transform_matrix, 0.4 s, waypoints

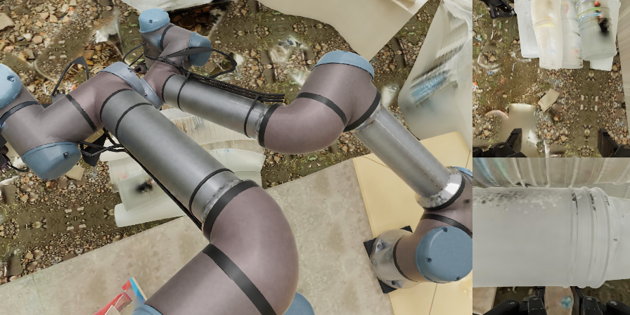R 609 240 17, -47 2 -88, 4 100 0, 34. L 505 551 294, 0 0 -100, -100 9 0, 87. Camera 157 393 1251, 20 -24 -95, -33 -93 16
right matrix: -0.881 0.042 -0.472 0.609 0.037 0.999 0.019 0.240 0.472 -0.001 -0.881 0.017; gripper: 0.034
left matrix: -0.088 -0.996 -0.004 0.505 -0.996 0.088 0.002 0.551 -0.002 0.004 -1.000 0.294; gripper: 0.087

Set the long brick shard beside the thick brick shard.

right matrix: -0.880 0.040 -0.473 0.607 0.035 0.999 0.019 0.241 0.473 0.000 -0.881 0.018; gripper: 0.000
left matrix: -0.087 -0.996 -0.003 0.505 -0.996 0.087 0.002 0.551 -0.002 0.003 -1.000 0.294; gripper: 0.088
